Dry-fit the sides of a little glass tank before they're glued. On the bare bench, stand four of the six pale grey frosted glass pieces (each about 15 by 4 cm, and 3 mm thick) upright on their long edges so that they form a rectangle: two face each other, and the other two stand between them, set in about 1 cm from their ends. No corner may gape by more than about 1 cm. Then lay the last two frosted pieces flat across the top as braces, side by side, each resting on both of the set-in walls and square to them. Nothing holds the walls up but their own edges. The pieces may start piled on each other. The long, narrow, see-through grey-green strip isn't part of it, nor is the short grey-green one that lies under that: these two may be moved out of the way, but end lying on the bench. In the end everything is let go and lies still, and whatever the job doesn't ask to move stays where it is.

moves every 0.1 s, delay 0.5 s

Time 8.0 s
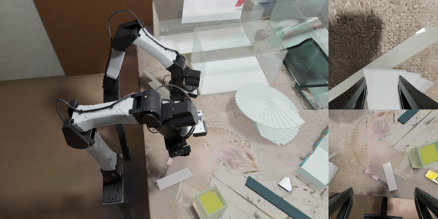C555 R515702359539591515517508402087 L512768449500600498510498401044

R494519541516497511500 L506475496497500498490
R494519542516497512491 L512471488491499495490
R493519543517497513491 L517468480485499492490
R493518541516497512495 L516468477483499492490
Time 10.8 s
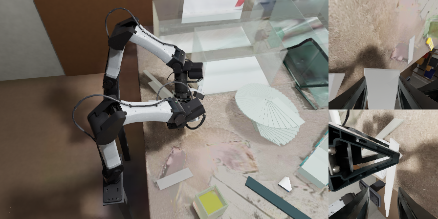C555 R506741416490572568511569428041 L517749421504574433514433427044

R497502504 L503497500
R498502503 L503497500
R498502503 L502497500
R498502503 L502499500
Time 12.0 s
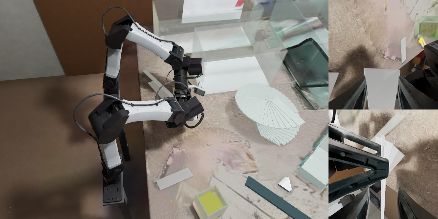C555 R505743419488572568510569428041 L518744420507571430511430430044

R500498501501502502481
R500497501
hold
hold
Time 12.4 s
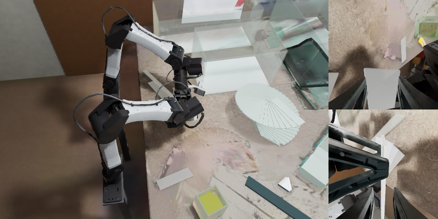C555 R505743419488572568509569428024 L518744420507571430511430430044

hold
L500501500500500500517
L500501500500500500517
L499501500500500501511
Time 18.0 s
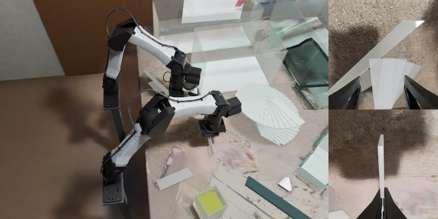C555 R547760395501600499599499513003 L512760447500600499497499400060

R499508499 L498514500
R499508499 L500513500
R499507499 L501511500
R499506499 L502509500
R499506499 L502508500
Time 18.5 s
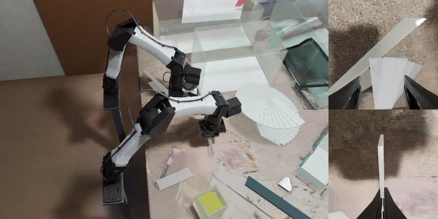C555 R547761395502600499599498513003 L511761447498600500497500400060

R499506499 L502508499
R500505500 L503506499
R500504500 L503505499
R500504499 L503504499
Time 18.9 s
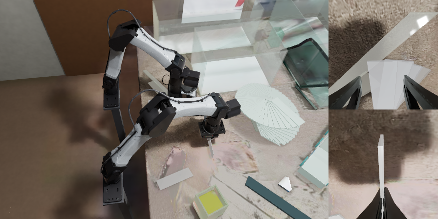C555 R547763395502600499599499513003 L510765448498600500497500400060

R500502499 L503502499
R499502500 L503502499
R499502500 L503501499
R499502500 L503501499
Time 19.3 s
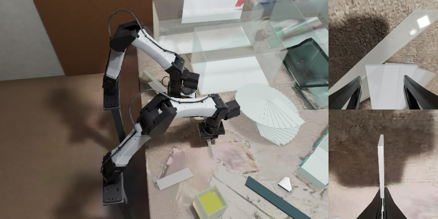C555 R547765395502600499599499513003 L510768448498600500497500400060

R499502500 L503501499
R499502500 L503501499
R499502500 L502501500
R499502500
R499502500
R499502500
R499502500
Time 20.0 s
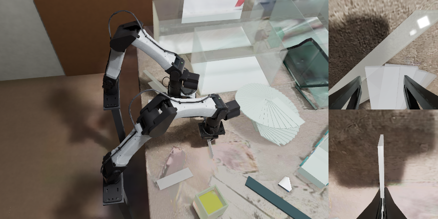C555 R547765395502600499599498513003 L510768448498600500497500400060

R499501500500500501514 L500501500500500500489
R499500500500500501507 L500501499500499500489
L499501499499500500480
R500496500 L498501499499500501485
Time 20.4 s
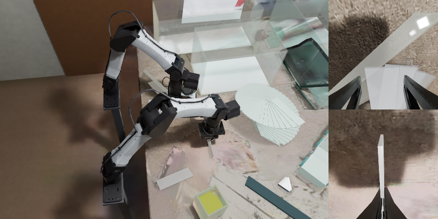C555 R547765395502600499599498513003 L511768447499600499497499400060

R500496500 L497501498499500501493
R500496500 L497500498499499501493
R501495501 L497501498499499501493
R501495501501500500530 L498499498
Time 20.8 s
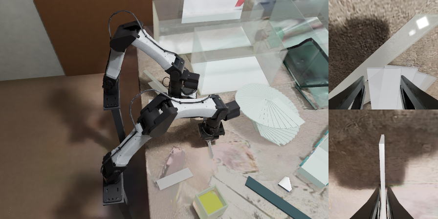C555 R547766395501600499599499513010 L511768448500600500497500400046

R502495501501500499530 L498498499
R503491502501500499516 L498495498
R503487501 L498491498
R504478502501500498505 L499487498
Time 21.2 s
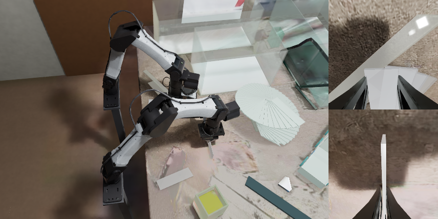C555 R546767395500600498599500513008 L512768448500600500497501400042

R507471503502500497500 L500482497
R506462503502501497500 L503479494496499499490
R506456504503502497500 L508475491494499497490
R500461506505509499500 L513472487491498495490
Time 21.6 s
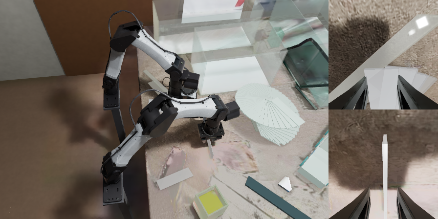C555 R546766395499600498599501513039 L512768448500600500497500400042

R495468508507515501500 L515470485488497494490
R489474508509521504500 L515470483486497494490
R487474510510524504500 L515469482485496494490
R486472511511526505500 L516467482484495494490
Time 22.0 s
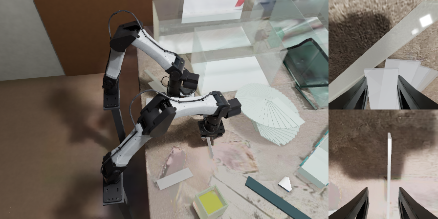C555 R545760395497600498599503513043 L509768448495600500497500400042

R483470511511527505500 L516466483484495493490
R481470511511527506500 L516465483484495493490
R478473510510527508500 L516464483484495493490
R477475510510527509500 L517463482483495493490
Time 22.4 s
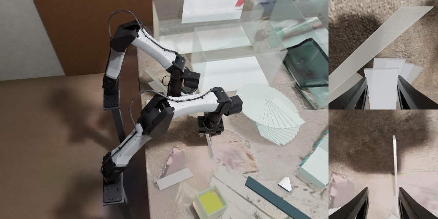C555 R542755396490599502599510501043 L509766444495599492497491400042

R476477510510528509500 L517462482483495493490
R477476510510528509500 L516462482483494493490
R477475511510528509500 L517461482483494493490
R479475511511527509500 L518461482482494492490
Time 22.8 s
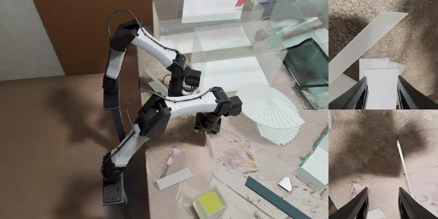C555 R537750398484598514596518479043 L510764439494598479500479402042

R479476511511527509500 L519461482482495492490
R479476511511527509500 L518460483482495492490
R479476511510527510500 L517460482482495492490
R478475511510527510500 L517459482482495492490
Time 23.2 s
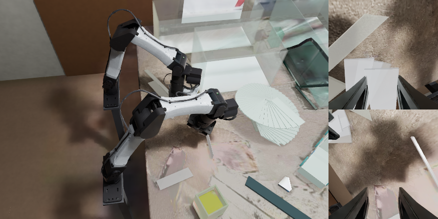C555 R529747400478594525585532457043 L511761435494594467504467406042

R479476511510527511500 L515459483483495493490
R478477510511527511500 L514460483483495493490
R478477510511527512500 L514461484483495493490
R477477509510527513500 L511462486483495495490
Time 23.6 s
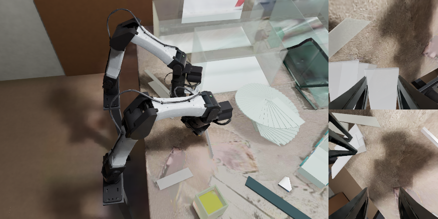C555 R522743402477589539568543441043 L513758430496589454508454411042

R478477510510527513500 L508465487485496496490
R478479510510526512500 L506469491487497496490
R478481510510525513500 L504471493490497496490
R482488512507519511500 L503474496492498496490
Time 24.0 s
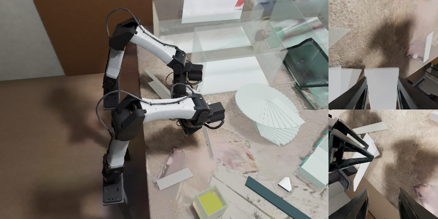C555 R516739405480583552547554431043 L516754425500582443510443418042

R486495514505513509500 L503474498494498496490
R489502517503507507500 L503476499495498496490
R489506517502504505500 L504476500495498495490
R491507517502503503500 L504476500496499495490
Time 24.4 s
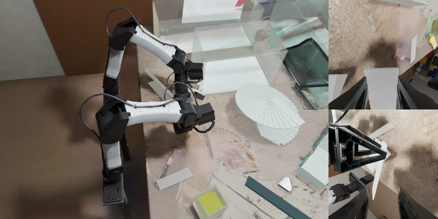C555 R511736407488577563524564427043 L517750421503575434512434425042

R491508516501502503500 L504476500496499495490
R492504511501501503500 L504480500496499496490
R493504510 L503486500497499497490
R495505510 L503493500
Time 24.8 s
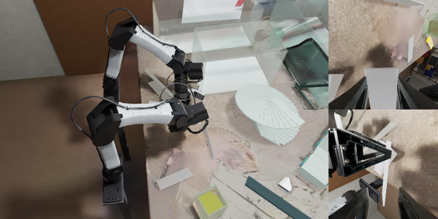C555 R508736410491573568510568428043 L517750420503574433513433427042

R493507511 L502496500
R494508510 L502497500
R494507508 L502498500
R495507507499501502493 L502498500
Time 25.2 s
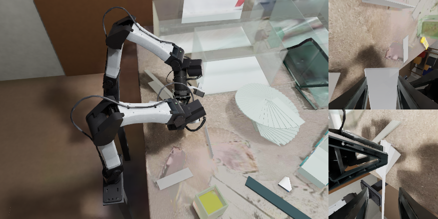C555 R507739414492572569508569429043 L518745420506571430511430430042

R495507508499501501493 L502498500
R495508508 L502498500
R495507505 L502498500
R496505503 L502499500
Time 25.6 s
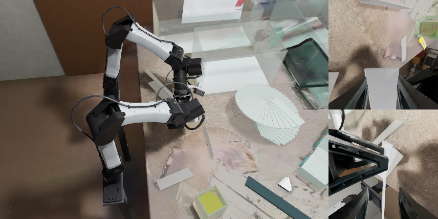C555 R507741417492571570508570429043 L518744420506571430511429430042

R496503502
R497503502
R497503502
R497503502
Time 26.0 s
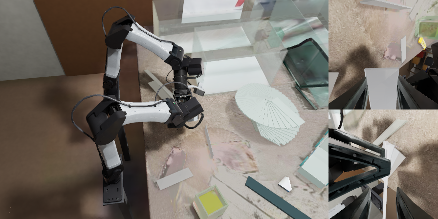C555 R506742419492571570508571430037 L518744420506571430511429430042

R497502502
R498501501
hold
L500501500501500500504
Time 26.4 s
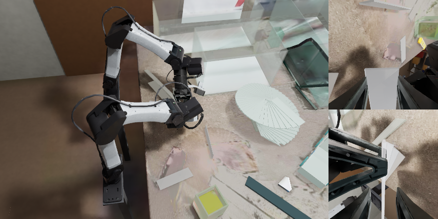C555 R506742419492571570507570429037 L518744420507571430511429430042

L500501500501500500490
L500501500501500500493
R500499500500500500482 L500501500501500501493
R500499500500501501482 L500501500501500501493
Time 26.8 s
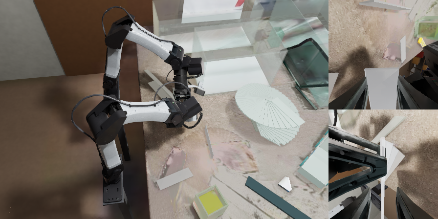C555 R505743419491572569507570428037 L518744420507571430511429430042

R500499500500501501473
R500499500500501501481 L498504501
L498504501
L498503501
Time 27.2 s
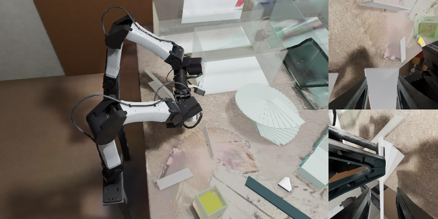C555 R505743419491572569506569428032 L518743420507571429511429430042

L498503501
L499503500
L499503500500500501519
L499503500500500500519
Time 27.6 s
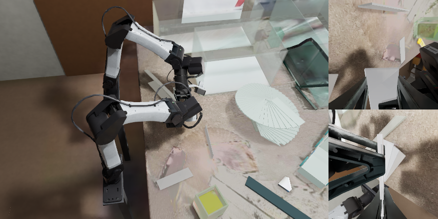C555 R505743420491571569506570429003 L519743420508571430510429430042

L500502500500500500512
R500498501 L499502500
R500497501 L499502500
R500497501 L500502500
R501497496 L499501502
R502497490 L499499503
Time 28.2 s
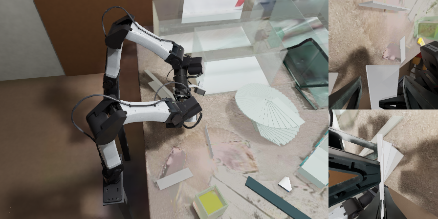C555 R505744419491573568505569427003 L519743420507571430511429430060

R503498486500494497498 L499496507
R506499482499489493498 L498492510
R509498486498482488498 L499489513502501499500
R514499491498477485498 L500486514503503497500
R515502492496475483498 L502487514506504495500
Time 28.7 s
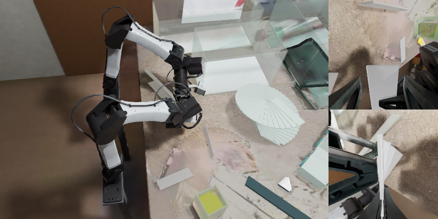C555 R505744418491573568503568427003 L519743420507571430511429430060

R516504490495474482498 L502491515508505494500
R516504489495473482498 L501495515511506494500
R516505488495473482498 L500498516512506494500
R516506488494473482498 L500500516513507494500
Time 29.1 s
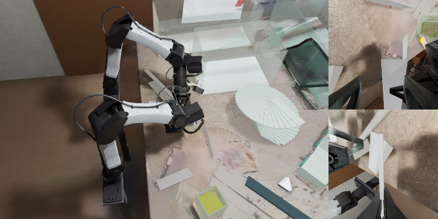C555 R504745412483576562513564425003 L517742424504573431515432429060

R515507487494473483498 L500500516513507495500
R516507487493473484498 L500500516513507495500
R515507487493473484498 L501501516514507495500
R515507487493473484498 L499503516514507496500
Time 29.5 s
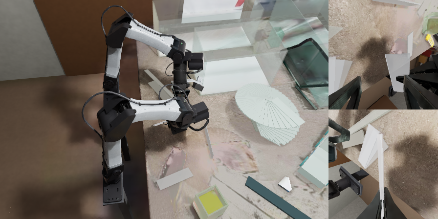C555 R505746410478581554535558427003 L516741427502578437511437423060

R514507487493473485498 L499502516514507496500
R513507487492473486498 L499502516514507497500
R513508487492473486498 L499502515514507497500
R512508488491472486498 L499502514514507497500
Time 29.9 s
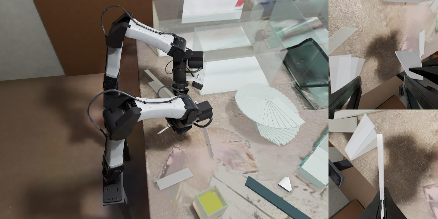C555 R508748405477588541562546437003 L515742433501586448504448414060

R511507489491472486498 L498503513515508497500
R512507489491472487498 L497502513515508497500
R512507488491472487498 L498502514515508497500
R512507488491472487498 L497501515515507498500
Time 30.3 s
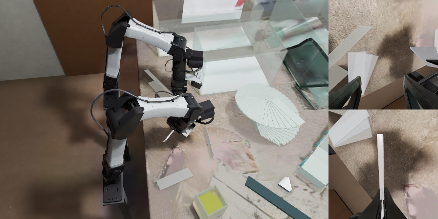C555 R510750401480593530581533451003 L514744438500592460500460408060

R511508488490472487498 L497501515514507498500
R509508487490472488498 L497501514514507497500
R506509485489472489498 L497501515515508497500
R505510487491477491498 L495500513513507498500
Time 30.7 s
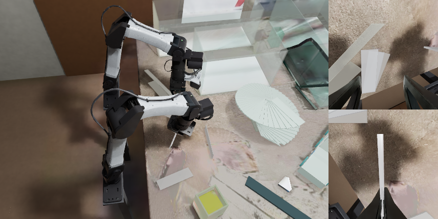C555 R511752397484597518592521468003 L513745441499596472495472404060

R504509490493482492498 L495500511511506499500
R502507492495487494498 L494500509509505500500
R501504494496490495498 L494500507507504500500
R501504496498493496498 L494499505506504500500
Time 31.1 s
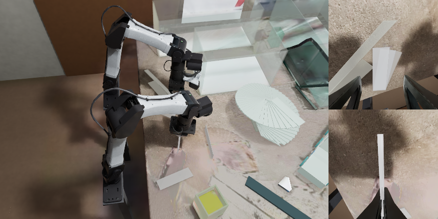C555 R515754394493599508599508491003 L512747446499599484490484402060

R501504498499495497498 L494500504505504500500
R500505499499496498498 L493500503504504500500
R500504499499497498498 L493500502504503501500
R499502499499497499498 L492500502503503501500
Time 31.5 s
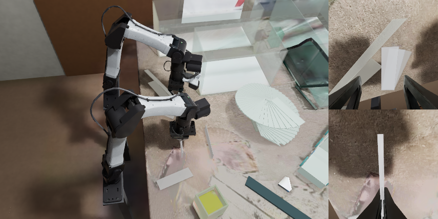C555 R516758392498600501600502506003 L512747449500600493486493401060

R499501499499497499498 L493499501502503501500
R499500499499497499498 L493499501502502501500
R499501499499497499498 L493499501
R500500499499497499498 L494499501
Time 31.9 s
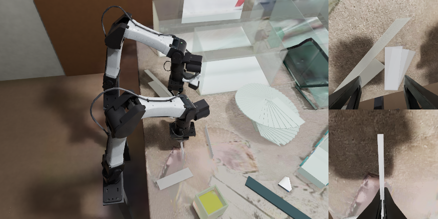C555 R516760391500600500600500509003 L512747450500600497484497401060

L495499500
L497498500
L498498500
hold
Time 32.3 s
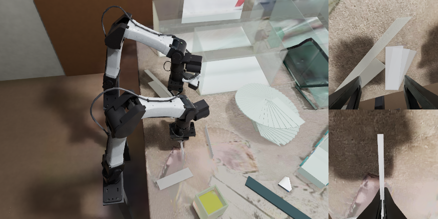C555 R516760391500600500600500510003 L512747450500600498484498401060

hold
hold
hold
hold
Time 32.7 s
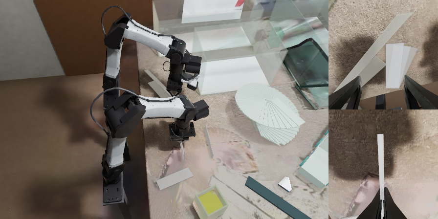C555 R516761391500600499599500512003 L511747450499600499482499402060

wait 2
R500504499
R500507498
R499510497
R499510497
R500510497
R500508497
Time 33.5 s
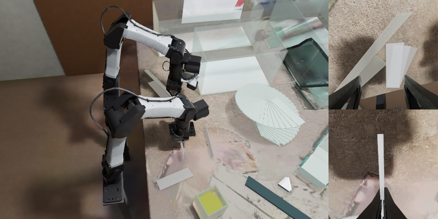C555 R516761391501600500599499512003 L511747450500600499482499402060

R500509497
R500511497
R500510497
R499510496
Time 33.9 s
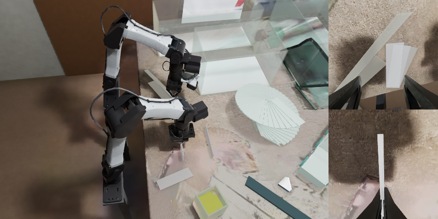C555 R516763391501600500599499513003 L511747450500600499482499402060

R499509496
R499509496498501502498
R499508497498501502498
R499508496498501503498
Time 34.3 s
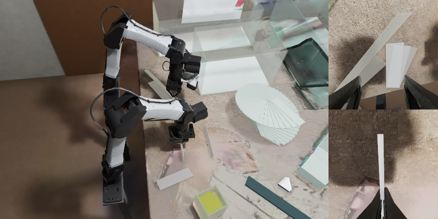C555 R516764391503600501599497513003 L511747450500600499482499402060

R499507497499501503498
R499507497499501503498
R499507498
R499505498
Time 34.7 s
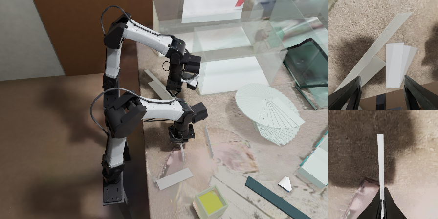C555 R516765391503600500599497513003 L511747450500600499482499402060

R500502499
hold
hold
R501500501
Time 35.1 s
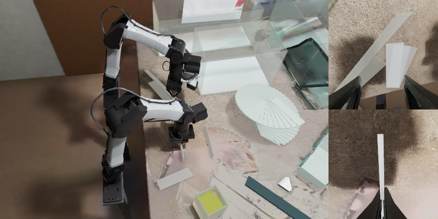C555 R516765391502600500599498513003 L511747450500600499482499402060

R501500501
R501501501
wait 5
R500502500
R500503500
R500503500
R500504499
R500503499
R499503499
R499503498
